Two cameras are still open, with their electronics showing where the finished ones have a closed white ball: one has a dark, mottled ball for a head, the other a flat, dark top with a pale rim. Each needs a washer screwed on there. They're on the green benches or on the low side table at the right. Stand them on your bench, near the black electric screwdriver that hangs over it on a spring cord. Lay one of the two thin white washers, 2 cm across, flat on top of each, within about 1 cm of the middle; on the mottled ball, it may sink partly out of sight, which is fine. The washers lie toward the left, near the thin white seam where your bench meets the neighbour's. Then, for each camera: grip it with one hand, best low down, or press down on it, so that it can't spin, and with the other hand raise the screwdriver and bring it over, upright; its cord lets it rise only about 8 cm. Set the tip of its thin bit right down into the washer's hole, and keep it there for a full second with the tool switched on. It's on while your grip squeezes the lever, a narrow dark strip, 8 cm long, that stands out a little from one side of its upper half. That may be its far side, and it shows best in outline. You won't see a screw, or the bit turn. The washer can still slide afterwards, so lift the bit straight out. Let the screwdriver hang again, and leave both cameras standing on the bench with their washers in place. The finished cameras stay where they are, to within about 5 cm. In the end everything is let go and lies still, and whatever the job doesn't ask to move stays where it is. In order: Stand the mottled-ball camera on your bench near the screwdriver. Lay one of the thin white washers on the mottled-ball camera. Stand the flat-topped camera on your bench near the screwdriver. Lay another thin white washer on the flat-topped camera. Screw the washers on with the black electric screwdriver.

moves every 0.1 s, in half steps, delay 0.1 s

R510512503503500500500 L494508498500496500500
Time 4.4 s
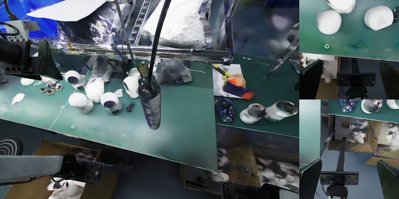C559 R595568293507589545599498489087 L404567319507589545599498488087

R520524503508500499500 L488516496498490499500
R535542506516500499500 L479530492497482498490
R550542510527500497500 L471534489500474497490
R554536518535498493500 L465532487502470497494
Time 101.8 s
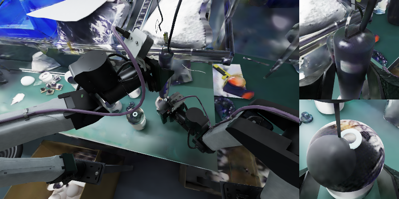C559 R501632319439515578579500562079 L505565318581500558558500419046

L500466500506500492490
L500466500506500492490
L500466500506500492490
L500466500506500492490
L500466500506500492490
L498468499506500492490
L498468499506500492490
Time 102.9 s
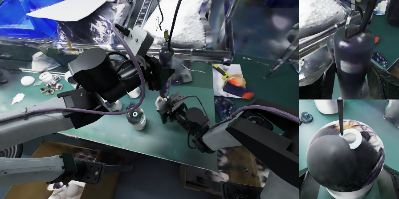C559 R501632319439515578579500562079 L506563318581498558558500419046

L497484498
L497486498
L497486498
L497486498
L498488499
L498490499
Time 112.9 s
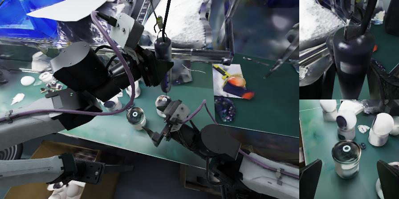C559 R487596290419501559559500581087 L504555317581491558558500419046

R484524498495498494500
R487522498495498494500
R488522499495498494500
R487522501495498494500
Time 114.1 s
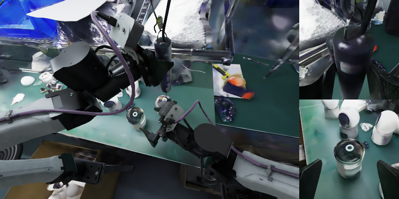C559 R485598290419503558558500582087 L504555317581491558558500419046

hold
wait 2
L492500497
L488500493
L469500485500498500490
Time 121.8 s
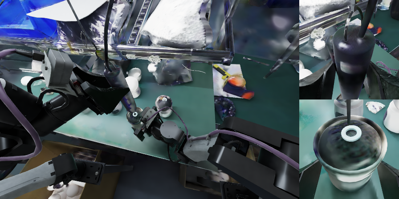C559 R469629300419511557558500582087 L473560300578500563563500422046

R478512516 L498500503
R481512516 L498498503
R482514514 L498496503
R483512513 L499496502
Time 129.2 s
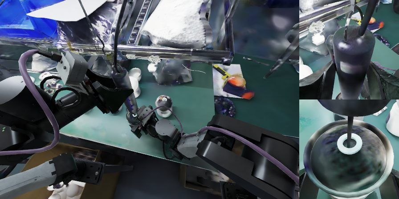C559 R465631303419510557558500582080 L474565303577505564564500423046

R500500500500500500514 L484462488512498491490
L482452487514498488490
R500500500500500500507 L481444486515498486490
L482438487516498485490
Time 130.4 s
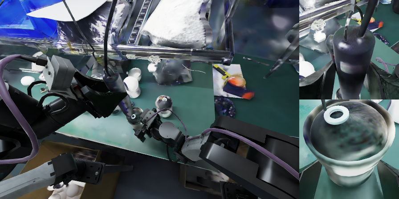C559 R471634299419516557558500582087 L470563299577504564564500423046

R546418472509502512500 L496440499516498485490
R546424474507502510500 L497444500515498486490
R555430476505504506500 L499450502512498487490
R555438476504504505500 L499456502511498488490
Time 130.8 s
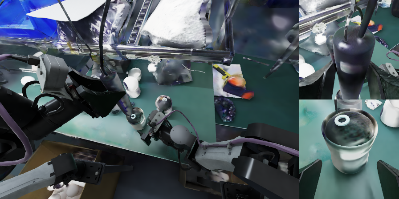C559 R478624294419511557558500582087 L470561299577501564564500423046

R557432477503504502500 L499464502509498492490
R563442479500506500500 L499472502508500493490
R565458479496506495500 L499484502
R571460485496510495500 L500494500
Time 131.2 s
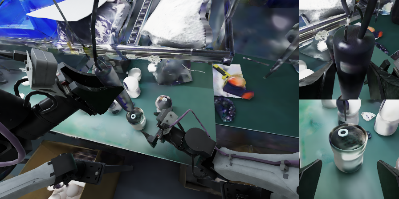C559 R484611291419504558558501581087 L470556300576495564564500424046

R577468490494512491500
R572486493493512490500 L501504498
R577492507493516490500 L501506498
R580504519493520490500 L501506498
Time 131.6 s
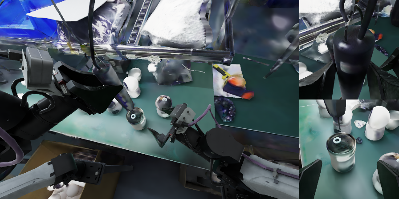C559 R493599290421501562562501579087 L470555300576494564564500424046

R573518519491518488500 L501506498
R571516522493520492500 L501506498
R562520523493518492500 L501506498
R561520525495518494500 L501506498
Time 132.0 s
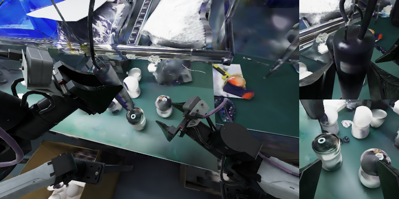C559 R502597295427502569569501573087 L470555299576494564564500423046

R551516518496516495500 L501506498
R542512511497512498500 L500506500
R538510508497510498500 L500506500
R537510507497510498500 L500506500
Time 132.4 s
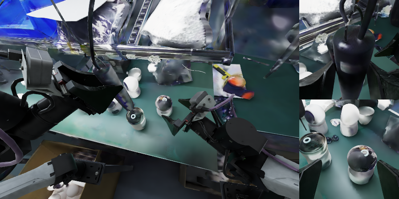C559 R508597299433503574574501567087 L470555299577494564564500423046

R534510505497510498500 L500506500
R529510501497508498500 L500506500
R527510500497506498500 L500506500
R529510501497508498500 L500506500
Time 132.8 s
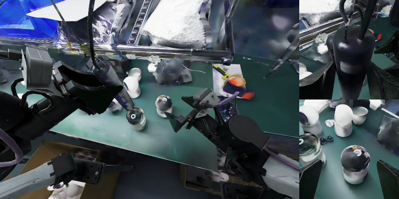C559 R510597302435503576576501565087 L470555299577494564564500423046

R529508501497508498500 L500506500
R526510499497506498500 L500506500
R522510497497506498500 L500506500
R518508493 L500506500
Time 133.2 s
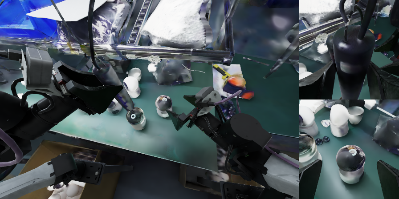C559 R513597303437503578578501563087 L470555299577494564564500423046

R516508492 L500506500
R516510492 L500504500
R516508492 L500504500
R513508492 L500504500
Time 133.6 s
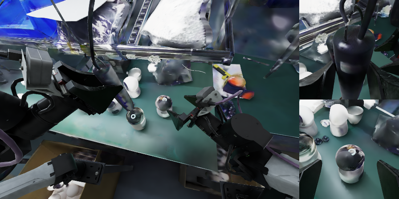C559 R513597303437503578578501563087 L470555299577494564564500423046

R511510496 L500504500
R507510498 L500504500
R504508501 L502504501
R503502502 L502504501
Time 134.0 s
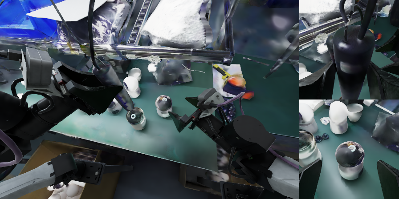C559 R514598302437504578578501563087 L470555299577494564564500423046

R503498502 L502504501
R503498502 L502504501
L502504501
L502504501
L502504501
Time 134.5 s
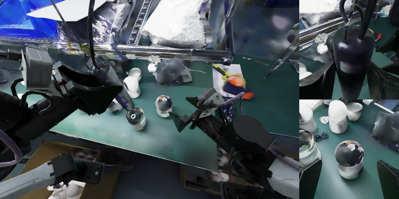C559 R514598302438505578578500562087 L470555299577494564564500423046

R490500493500496500500
R482502484500492500500
R459508465500484500500
R439514448498476499500
R441512452498478499500
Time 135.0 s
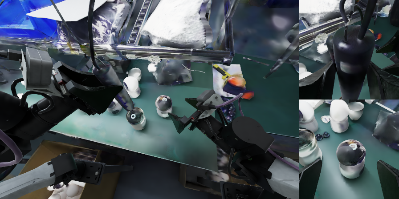C559 R512599300436505576577500564087 L470555299577494564564500423046

R438516457498478499500
R434524459498478499500
R439520465498480499500
R433518473503482502500
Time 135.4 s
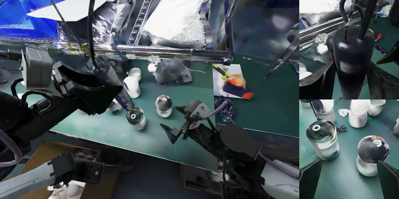C559 R503604292428510568569500573087 L470555299577494564564500423046

R427516481505482506500
R437510488505486506500
R434506501507488510500
R425496514511490516500
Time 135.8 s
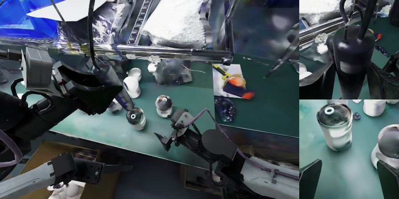C559 R497614288424517562563500578087 L470555299577494564564500423046

R427494515511490516500
R424502516509490514500
R422500522513490517500
R426496520511492516500
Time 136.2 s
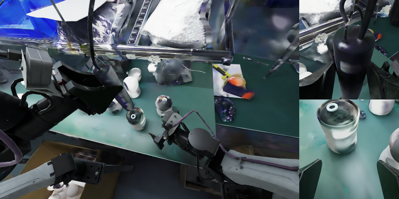C559 R490620291422517560561500579087 L470555299577494564564500423046

R427504518509492514500
R423504520509490514500
R415508527509492514500
R418514527509492512500
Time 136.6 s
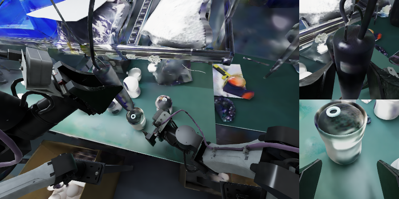C559 R481626295421516560560500580087 L470555299577494564564500423046

R438500514507492510500
R442496515507494510500 L500506497
R445496514507494510500 L501510496499500502490
R445502514506494509500 L502514497
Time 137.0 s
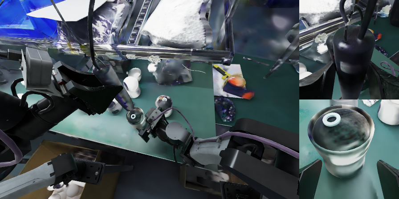C559 R474629299421514559560500580087 L470555299577494564564500423046

R452506512505494506500 L500520500496500505490
R457504508505494506500 L500524500
R460502508505494506500 L500526500496500505490
R465504504504494505500 L501526498496500505490
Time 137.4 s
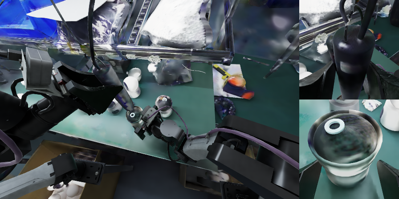C559 R470630302420512559559500580087 L470555299577494564564500423046

R469504502504494505500 L501532498495500506490
R469506502502494504500 L501538498495500506490
R471506499502494504500 L500542500494500508490
R475506497503494502500 L500544500494500508490
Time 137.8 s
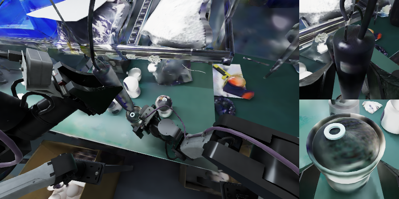C559 R468630303420511559559500580087 L469556299577494564564500423046

R479506495502494501500 L500538500495500506490
R479506495502494501500 L501536498495500506490
R479508495502494501500 L501532498495500506490
R478506493502494501500 L501528498496500505490
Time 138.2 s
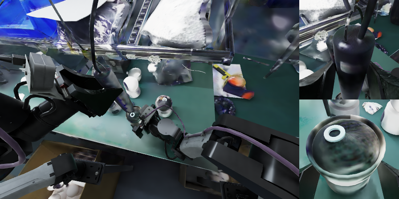C559 R467630303420511559559500580087 L469557299577495564564500423046

R480506493502494501494 L500526500496500505490
R486504492502496501494 L502528501496500505490
R492500494 L502528501495500506490
R495496496 L502524501496500505490
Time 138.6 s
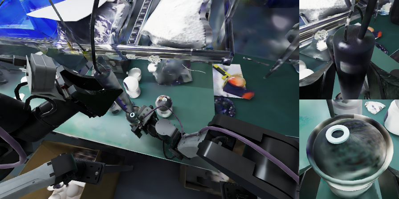C559 R466632303420511558559500581082 L469558299577495564564500423046

R497494498 L502516501
R497494498 L502512501
R497494498 L500506500
R498496499
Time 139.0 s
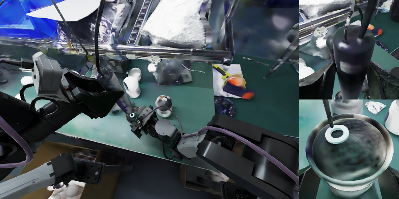C559 R465631303419511558558500581082 L469560299577497564564500423046

hold
hold
hold
R500498500500500500485
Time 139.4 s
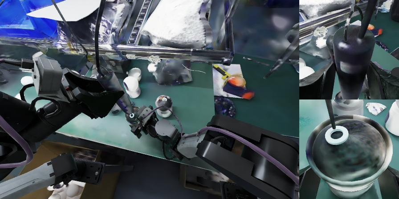C559 R465631303419510558558500581082 L469560299577497564564500423046

R500498500500500500485
R500500500500500500487
R500500500500500500487
R502500501500500500487
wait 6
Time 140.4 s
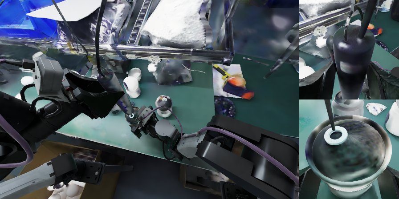C559 R465631303419510558558500581081 L469561299577497564564500423046

L498502503
L495504504500496500490
L491506506
L490508507
L490508507
L492504504
L492500504
L492498504
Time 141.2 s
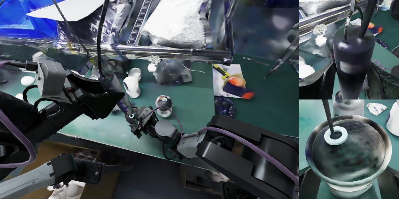C559 R465631303419510558558500582081 L469562298577498564564500423046

L492498504
L494500505
L495500504
hold
hold
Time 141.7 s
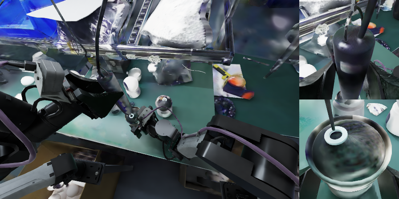C559 R465631303419510558558500582081 L468562299576498565565500424046

hold
L501496498
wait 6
L503500502500498500490
L504504505499498502490
L505508506
L507510508498498503490
L508514509496498505490
L510516510496498505490
L508514509
